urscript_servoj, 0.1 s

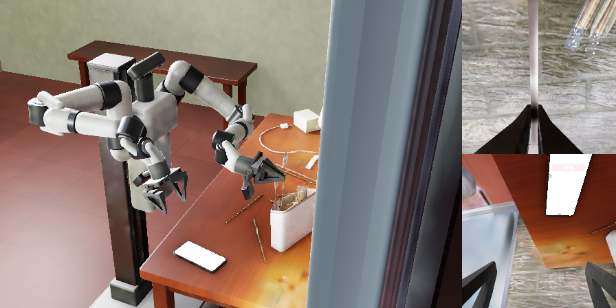R joints -104 107 -87 -124 -51 -57 -37, 319 -334 208, 42 -7 -91, 18 98 0, 80. L joints -55 3 -60 -106 -115 -18 -89, 579 -158 267, 99 7 -14, -6 100 7, 6. Torso joints 480. Base. Camera 1038 -1513 1133, -36 80 -49, 91 42 0
servoj([-1.8174, 1.8593, -1.5110, -2.1648, -0.8849, -0.9977, -0.6518]) # right
rq_move(28) # right
servoj([-0.9589, 0.0598, -1.0535, -1.8522, -2.0071, -0.3187, -1.5537]) # left
rq_move(237) # left
set_torso([0.480])
set_base([0.000, 0.000, 0.0000])

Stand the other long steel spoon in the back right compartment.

rq_move(27) # right
servoj([-0.9583, 0.0632, -1.0756, -1.8514, -2.0075, -0.2871, -1.5537]) # left
rq_move(255) # left
set_base([0.000, 0.000, 0.0003])
